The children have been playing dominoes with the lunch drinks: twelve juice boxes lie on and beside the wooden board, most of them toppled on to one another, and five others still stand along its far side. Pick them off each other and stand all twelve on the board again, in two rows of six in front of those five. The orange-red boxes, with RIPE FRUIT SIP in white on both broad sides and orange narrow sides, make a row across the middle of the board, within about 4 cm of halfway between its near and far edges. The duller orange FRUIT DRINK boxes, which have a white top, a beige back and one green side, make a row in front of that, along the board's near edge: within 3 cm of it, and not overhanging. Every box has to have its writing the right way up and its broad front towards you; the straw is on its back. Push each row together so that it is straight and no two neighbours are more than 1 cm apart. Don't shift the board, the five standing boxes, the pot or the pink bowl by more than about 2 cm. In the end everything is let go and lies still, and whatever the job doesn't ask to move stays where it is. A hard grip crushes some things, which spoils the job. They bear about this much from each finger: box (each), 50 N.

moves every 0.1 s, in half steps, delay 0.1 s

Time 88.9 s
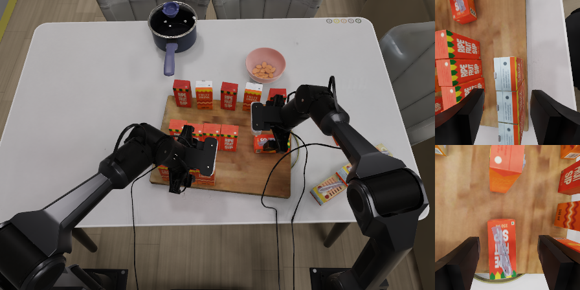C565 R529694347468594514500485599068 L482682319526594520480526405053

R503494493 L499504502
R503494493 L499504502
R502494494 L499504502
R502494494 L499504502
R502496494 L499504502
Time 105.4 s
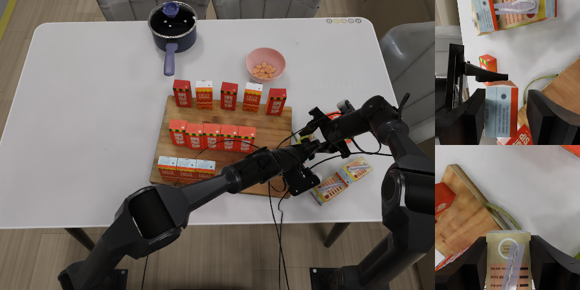C565 R559699346458590513562539432043 L555693332560568542432571483042

L502490504501498498489
L500492503501498498489
L500494503500498500489
R502496501500502500530 L500494503500500500489
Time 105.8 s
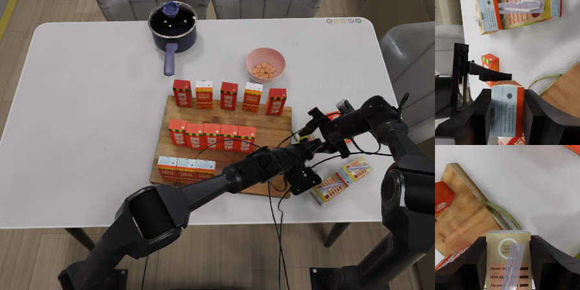C565 R559699346458590513562539432043 L556692333561567543433572483031

R503494500500502500530 L499494504500500500489
R516476500507506498517 L500492503501500498489
R530458498511510496500 L503482503503500497494
R554446490516516487500 L493476502495494493494
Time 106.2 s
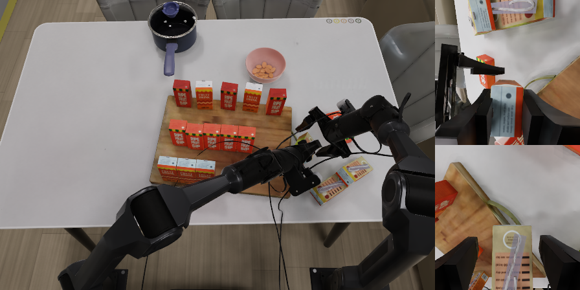C565 R559696345459590515562540432072 L555695332559569542431570482029

R574442482516518477500 L482470503488490493494
R612450467514526457500 L445460486458474492505
R646458459513534443500 L410452471431460490500
R666502454501536439500 L389434443410452487500
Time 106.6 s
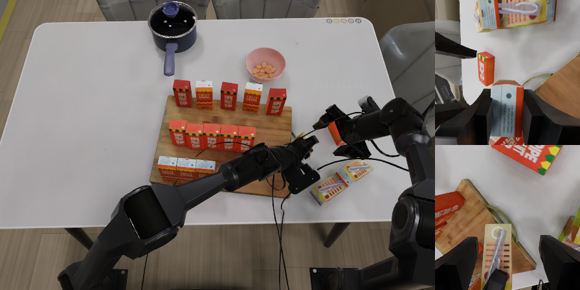C565 R570686341472593525561537430072 L551690331558572538435569468029

R673540455490536440500 L383418423400450483500
R641562465484528453500 L386404415406452480500
R613566476483520463500 L392398415413454481500
R573548492490512477500 L393412441436452490500
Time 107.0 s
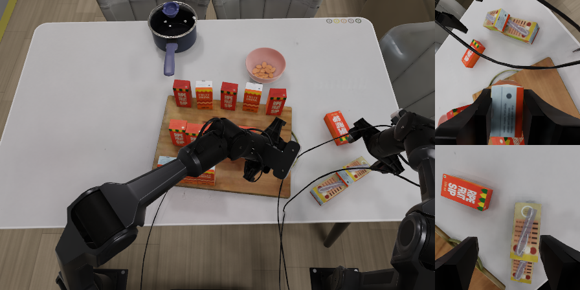C565 R592690332502598521556516419072 L532673323557580519457549424030

R549532503497506485500 L393430464454452496500
R534518509502502488500 L409502482463460511500
R528514510502500488500 L421566493465470523500
R526512509502500488500 L436630490461482533500
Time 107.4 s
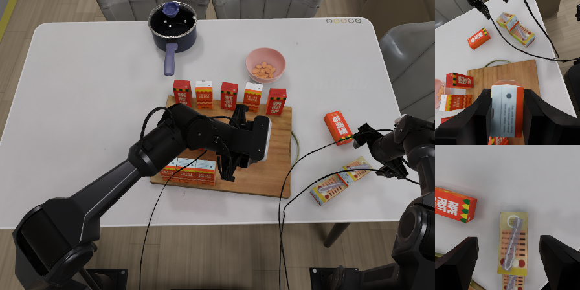C565 R596694331506598517554511416072 L516659319556581518482534408030

R526512509502500488500 L441662483457488537500
R521510506502500491500 L450668480455492536500
R512506504 L451664478454494535500
R502502501500500500500 L469622478464496522500
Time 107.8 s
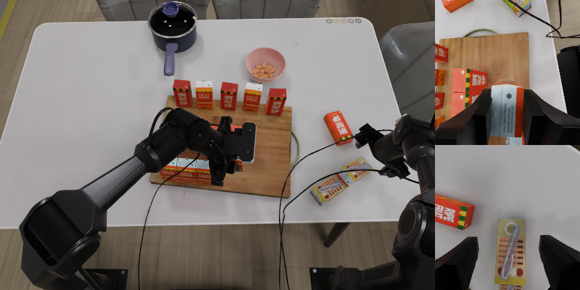C565 R598695331510598517554509416072 L508677320541590510486517403030

R493500497497498503500 L485584477471498513500
R493498497 L495554475478500508500
R493498497 L497542475481500505500
R493498497 L497538472482500506500
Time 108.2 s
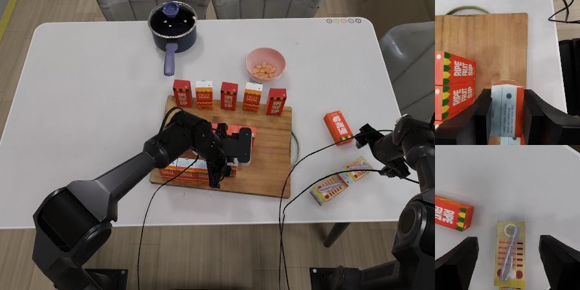C565 R599695332511598517554509416072 L505686321536593505487510401030

R493498497 L497536472482502506500
R493498497 L496536471482502506500
R493498497 L494536472482502506500
R494498498 L493532474483500505500
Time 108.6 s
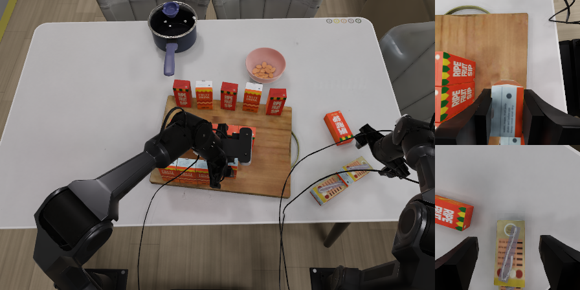C565 R598696331510598517554509416072 L505687320536593504487509401030

R496498499 L494522479486502504500
R499496502 L496510486492502504500
R499496502 L496504492
R499496502
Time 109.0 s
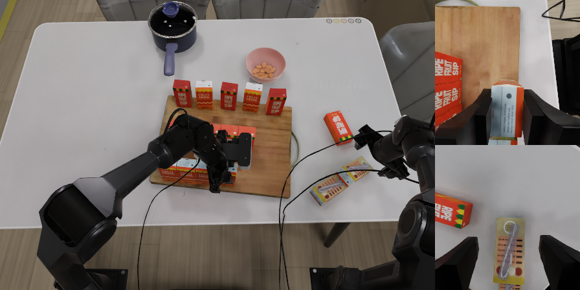C565 R598696331509598516554508416072 L505691317534594498487502401030

R500496503
hold
hold
hold
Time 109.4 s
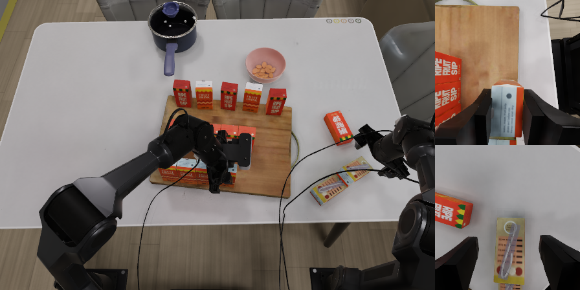C565 R598695331509598516554509416072 L504691317534594498487502401030

hold
R500516500496500502500 L495504503499498502500
R502532501491500505500 L488510506497496503500
R502562501482500506500 L488518506496496502500
R501582498475500508500 L489524504495496503500
R501576496478500508494 L493520502495496503500
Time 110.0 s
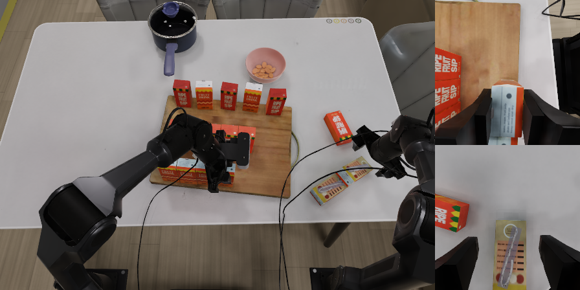C565 R598701331507599511554505416072 L503692318533594497488501401030

R500560497482500506494 L497512500
R500534497489500504489 L496504502499498502525
R500518497496500502489 L496500502500498500525
R500508497497500500489 L493468505508496493514
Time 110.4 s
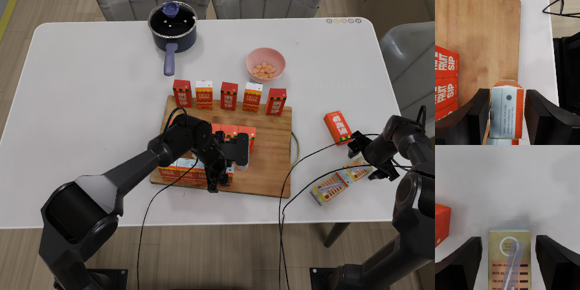C565 R598710331504600502554500416060 L503693318533594496488500401046

R498506496497500500489 L489436507514494489500
R498504496497500500489 L496428512523500488500
R498504496497500500489 L505434517529504487500
R500490497503502500489 L533440526550522489500
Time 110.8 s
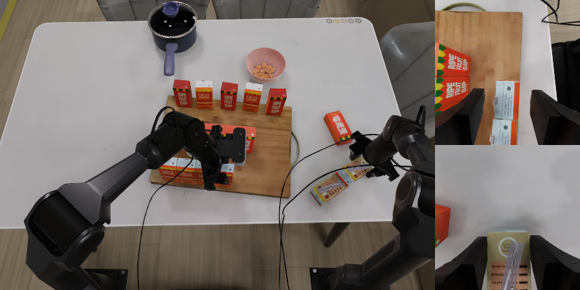C565 R598710331504600502554500416045 L502684319538592503489508401053

R500476497507502498489 L557436538569538491500
R489450504515500497489 L590434535588556494500
R478426508524498499494 L612430534597566494500
R439420512524494512494 L637438521603572494500
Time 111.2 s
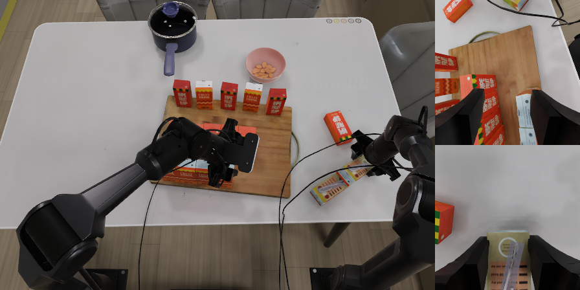C565 R598706331505600505554502416042 L511676322545586523468540414053

R399426513520488524494 L653448511605576495500
R357436515514480540505 L654480494593574496500
R332442516512476549500 L649502482584570498500
R332456516510476552500 L612500486559550497500
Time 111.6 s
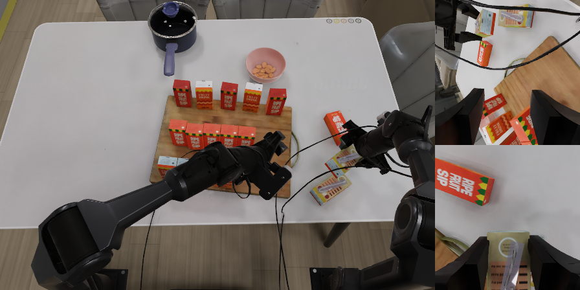C565 R582695334491598516558518421042 L533674321558572538439570462053

R340466517507476552500 L579488492542532493500
R389478516505486538500 L543476501523514490500
R432486514504492524500 L523470506514504489500
R467492509501498514500 L519468508510502488500
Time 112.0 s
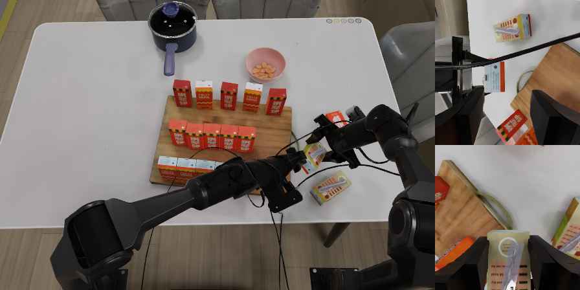C565 R560691336467593517561534429042 L541679318562568538432571484053

R481492508501500508500 L519466508510502488500
R487492507502502507500 L519466508510502488500
R488492506502502507500 L519468508510502488500
R488492506502502507500 L519466508510502488500
R488492506502502507500 L519468508510502488500
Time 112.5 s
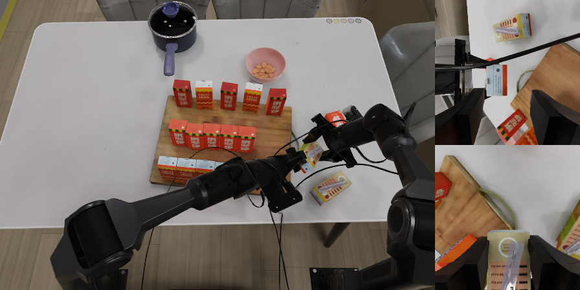C565 R559692337465592516561535429042 L541679318562568538432571484053

R489492504 L518470507509502489500
R493494502 L515476504508502491500
R496496502 L509486502505502494500
L504492501
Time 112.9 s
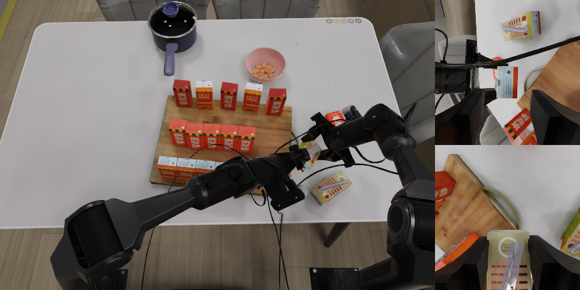C565 R558691337463591517559537429043 L544676319566564540435575487053

hold
hold
hold
L507510503499500502500
L515520510
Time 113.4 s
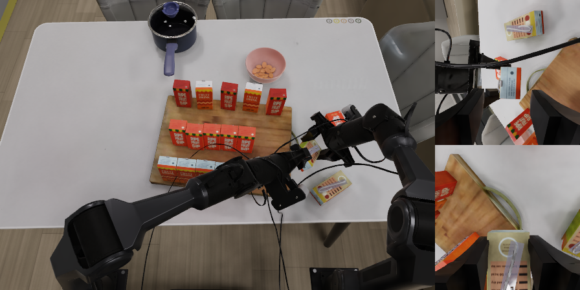C565 R557691338463591518559538429043 L544675320566563541436576488053

L532536521499500504500
L544552528
L540548527
L529540521
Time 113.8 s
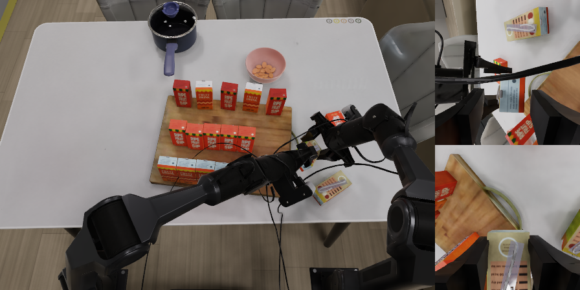C565 R557691338463591518559538429043 L550681323566564540435575488053

L516520515500500503494
L508504509502500501494
L501498506502500501489
L497498503500500500489
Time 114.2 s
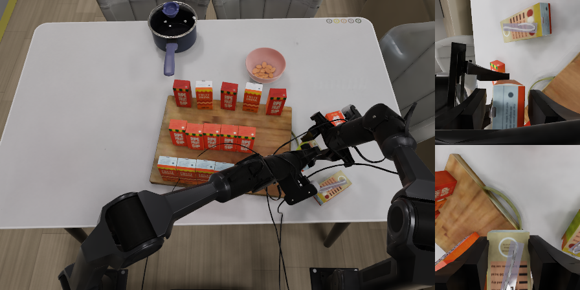C565 R557691338463591518559538429043 L553685325565564540434574488046

L497500503500498500489
L497500503500498500489
L497500503500498500489
L499498502500500500489
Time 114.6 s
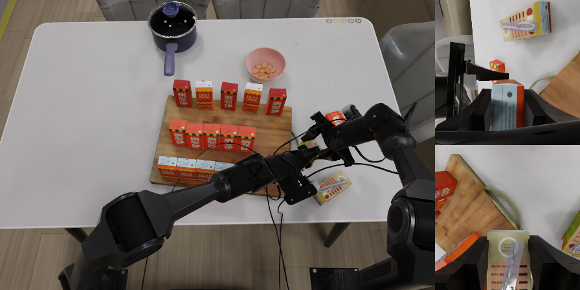C565 R557691338463591518559538429043 L553685325565564540434574487031

R501498498500500500530 L499498502500500500489
R503496497500502500530 L499498502502500501489
R515478494505506497518 L492492504494494498489
R530464491513512493500 L485484506485488496494
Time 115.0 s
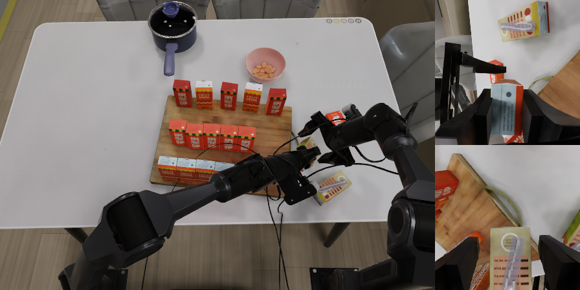C565 R557689338463591519560539430071 L552686325564565540433574487029

R551476469511520473500 L460486508461468494494
R573500448508528455500 L437486508438450494494
R600536431510536431500 L418476500421434493505
R616560424514540416500 L410470487411426492500
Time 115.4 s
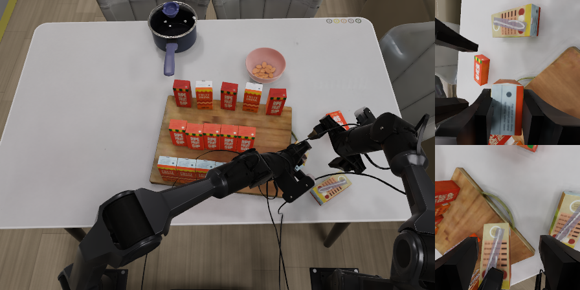C565 R563684331478594527558534426072 L546688325557574535437567460029

R597568445518528427500 L410466465404426494500
R572564468520514444500 L412466447400426496500
R541540497515500466500 L407492443407436507500
R522520510511494480500 L403520442416444514500
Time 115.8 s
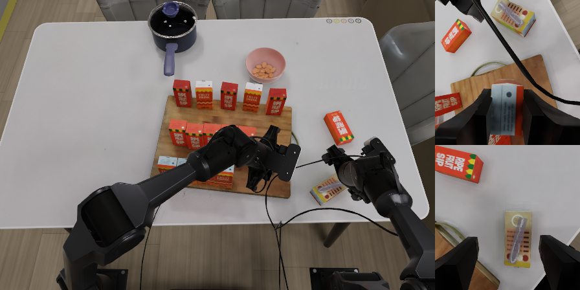C565 R576695319517593531554517418072 L531684321546587517467535412030

R512508517509492489500 L414544456438462519500
R509508515506492492500 L428558465454476519500
R509510508502494491500 L455542476474490513500
R510512503498494493500 L478524482487498507500
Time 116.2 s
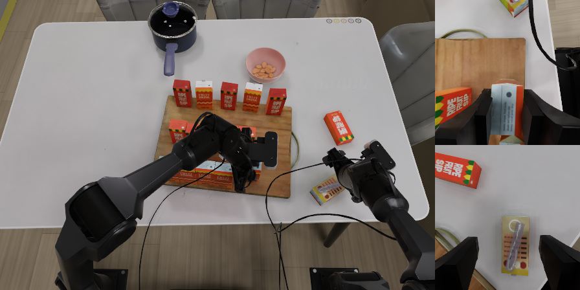C565 R578695319521592534555518418072 L519688318537593503487508401029

R510510503498496493500 L490514481489502504500
R509510502497496495500 L492510481489502504500
R507510503497496495500 L491510480489502504500
R507510503497496495500 L491510480489502504500
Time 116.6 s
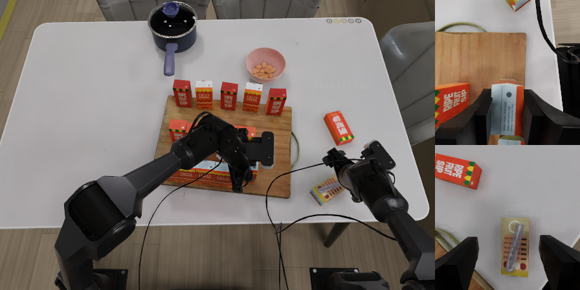C565 R578695319521591534555518418072 L518689319536593502488507401030

R509510502497496495500 L492510478489502504500
R509510502497496495500 L492510478489502504500
R507508503499496494500 L491510480489502504500
R505506504 L493510484492502504500
R503502503 L494506488493502502500
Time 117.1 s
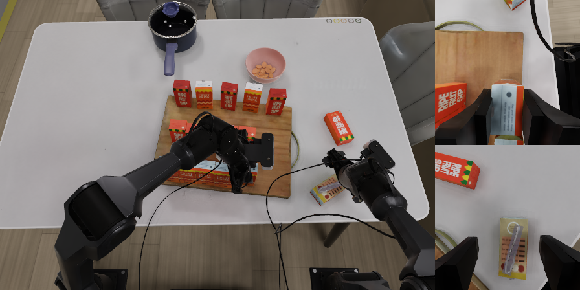C565 R578696319522592533556516419072 L517690317536593500488505401030

L498504493
L498504496
L501502498
L500502500
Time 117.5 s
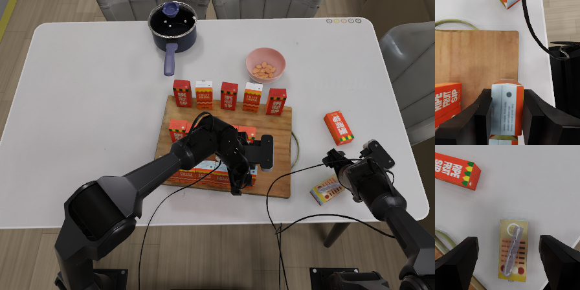C565 R579697319523591534557516419072 L517690316535594498487502401030

hold
R503516503492502501500 L493504502499498502500
R509532505484504500500 L489508504
R513558506476506501500 L485516506496496505500
R516572508472508500500 L485520506496496505500
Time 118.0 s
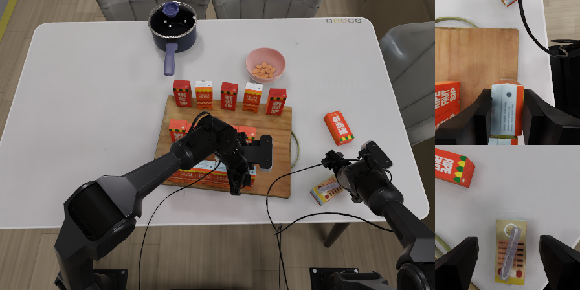C565 R579701319523593528556511418072 L516691316535594497487501401030

R514564509474506500494 L489518504496496505500
R512548507480504499494 L493516502
R509522508490504500489 L496510502
R507506503496504499489 L497508500
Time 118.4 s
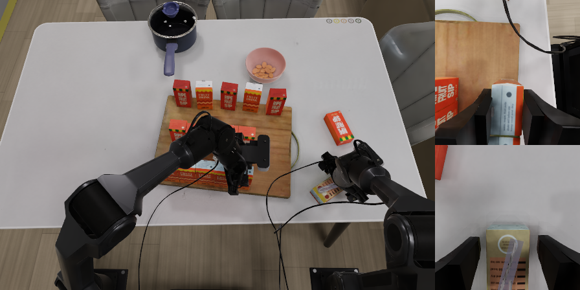C565 R581712320523596514555499416064 L515693316533594496488500401030

R506496502498502499489 L497506500499498502525
R506494502498502499489 L496502502499498502525
R506494499500504500489 L493478502505498497514
R506492499500504500489 L491454505511498493500
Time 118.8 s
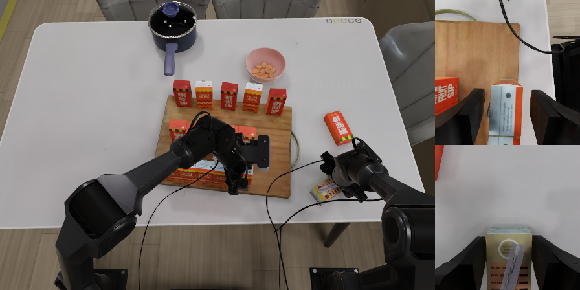C565 R581713320524596513555498416048 L515692316533594496488500401053

R506480499506502499489 L497434507527512489500
R502466501511500499489 L506426512544524487500
R491444505519500505489 L510424513567544487500
R479434504521500509494 L514422509581560489500
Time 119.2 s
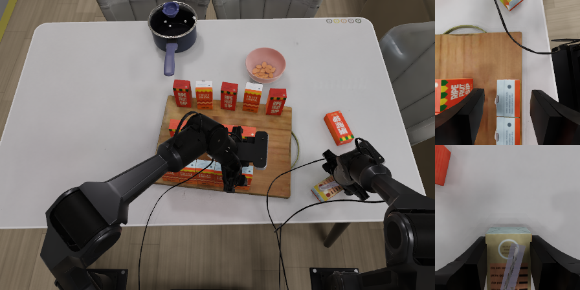C565 R581710322524596517554502416042 L514683317539592507482515403053

R433440503507494529494 L517420501592572495500
R392450503493488546494 L521418499598576497500
R349444514492478563505 L525424492600576501500
R324432527496472574500 L527430489601576502500
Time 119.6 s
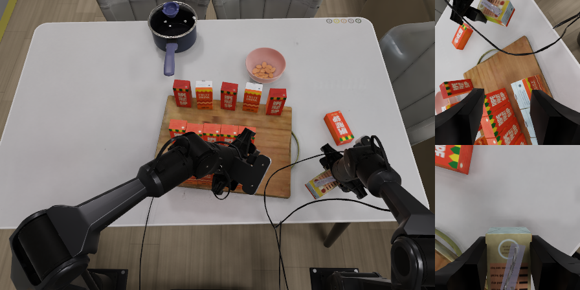C565 R572701322508598519554512417042 L515671316550582528449554433053

R317412532507466578500 L528440484596572503500
R317398532511464578500 L531448481590568503500
R335392526516464575500 L526460487568548501500
R350388523519466569500 L525468495550532499500
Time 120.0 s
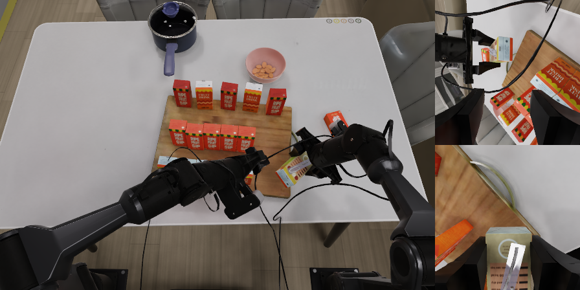C565 R546688327467593519559536427043 L517665311561568540430570487053

R394412520518478551500 L517478501525514497500
R431436516513488534500 L513486506511506496500
R460460508508496522500 L512486507508502493500
R471470504503498518500 L512488507508502493500
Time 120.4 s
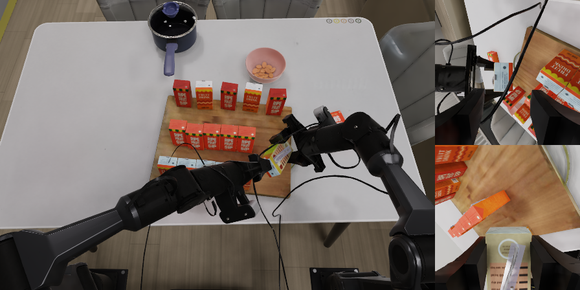C565 R533678331447582521557553438043 L518664310563566541428569501053

R472474503502498517500 L512486507508500493500
R470474502503500515500 L512486510509500495500
R473474501503500515500 L514486509508500493500
R473474501501500514500 L514486509508502493500
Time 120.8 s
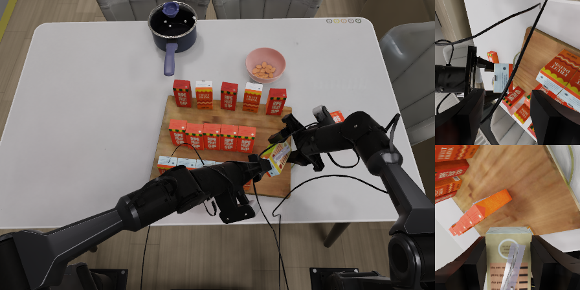C565 R533678331446581521557554439044 L518664310563566541428569501053

R479476501501500514500 L513488506508502493500
R483480502502500510500 L512490504507502495500
R488488498501500506500 L507496503
R496492499 L503500503
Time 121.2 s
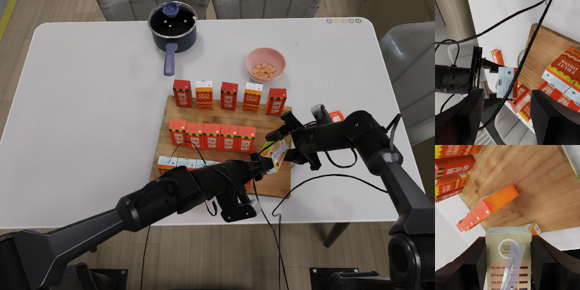C565 R530676331442578522554557439044 L519662311565563543429571504053

R498494499
R498496499
hold
hold
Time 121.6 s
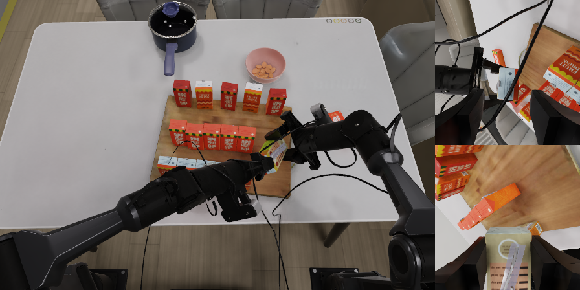C565 R530675331441578522554558439044 L519662311565562543430571504053

hold
hold
hold
hold
hold
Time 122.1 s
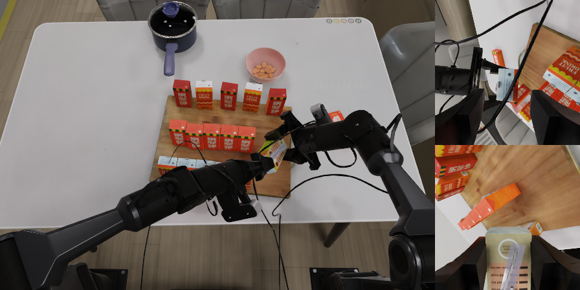C565 R530675331441578522554558439044 L519662311565562543430571504053

L512510507499500502500
L526520513497500503500
L539532524498500506500
L547536531498500506500
L538526523497500503494
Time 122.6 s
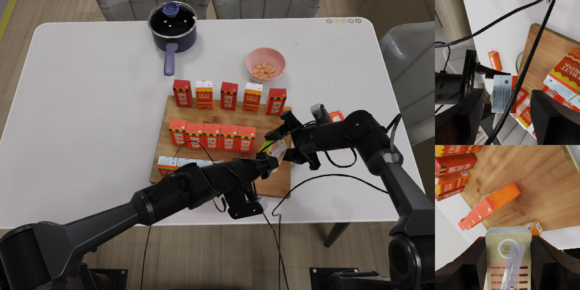C565 R530675331441578522554558439044 L523667314563565542427569503053

L526514516499500502494
L512498507500500500489
L506488502501500498489
L502486501501500498489
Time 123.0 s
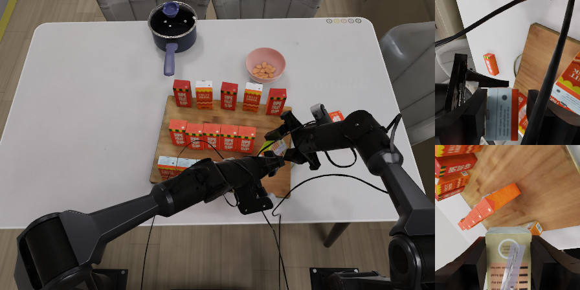C565 R530675331441578522554558439044 L527672316562567541426567502042

L500486500501500498489
L498488499501500498489
L497492500500500500489
R503500500502500501529 L497492500500500500489
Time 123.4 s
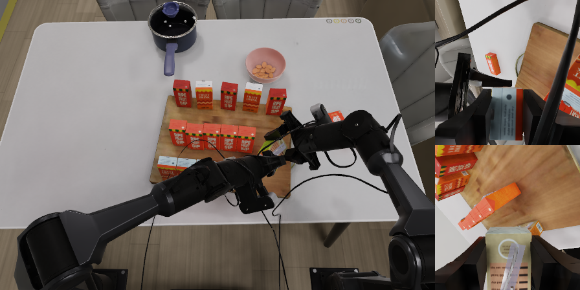C565 R530675331441578522554558439044 L528671317562567541426567502030

R504498498503502500529 L498492499500500500489
R518486497507506498517 L502490501494494495494
R535476495513510497500 L506488505488488490494
R559492517520504485500 L512494510461470484494
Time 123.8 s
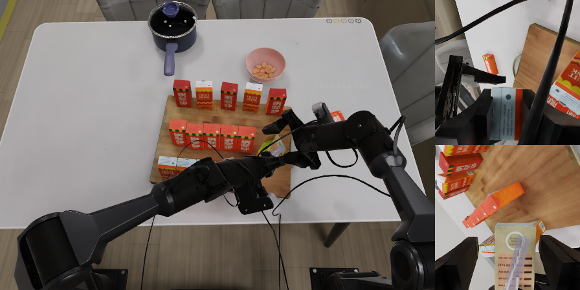C565 R530671331441576526552561440071 L527672316561568540425566500029

R572510538524494473500 L518502512440454479505
R596538573531476453500 L524510509418438477500
R614556601536464437500 L529514503408432477500
R631572614535454428500 L533512494401430479500
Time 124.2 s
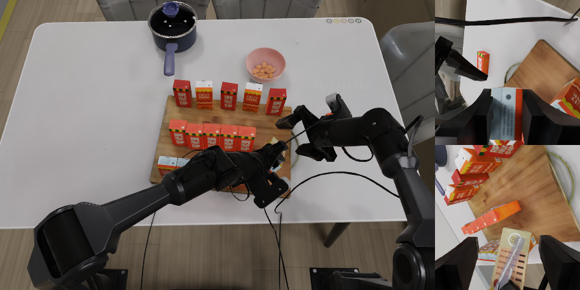C565 R540671337449580533564560453071 L531674317558575532436566460029

R640576613535450425500 L537508483398430479500
R645576607531446424500 L527510476399434485500
R650574601526442423500 L518514471402438490500
R653570594522440425500 L486538473421452503500
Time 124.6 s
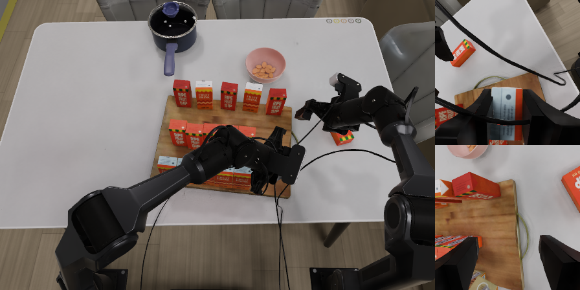C565 R559683353470589535592537485071 L537678316555583513468535412029

R656566588519440425500 L458560479437464514500
R634552570515450437500 L457550483460480514500
R611538554512458448500 L463534483474490510500
R568518530506474467500 L481510485486496504500
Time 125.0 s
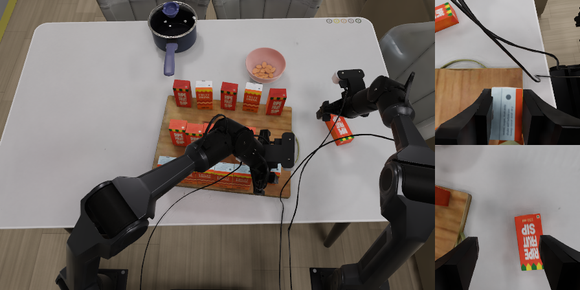C565 R579695365488593534598507518071 L532687316549587500486508401029

R536504513505488481500 L493496487493500499500
R522494508504496488500 L499490486
R521490506506498489500 L497490485
R521490506506498489500 L497490485
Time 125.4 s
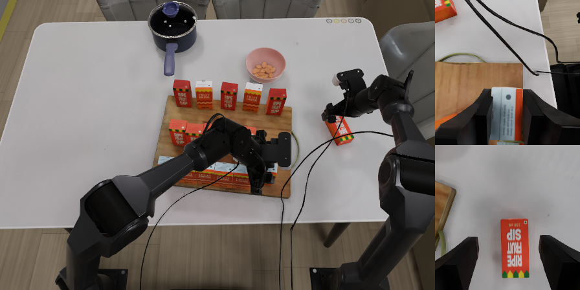C565 R583698366491594533597501526071 L531688316548588500487506401029

R519492505506498489500 L497490485
R519492505506498489500 L497490485494502498500
R521492506506498489500 L497490485
R518492507505500491500 L497492485
R513492506505500494500 L497492487
R507492503 L498490490
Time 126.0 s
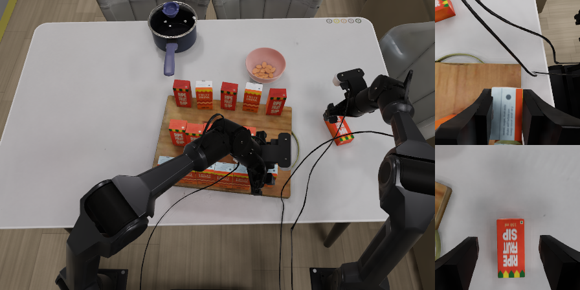C565 R585698367493594533596497527071 L531688315549587498487505401029

R506492502 L498492493
R503496500 L498496496
hold
hold
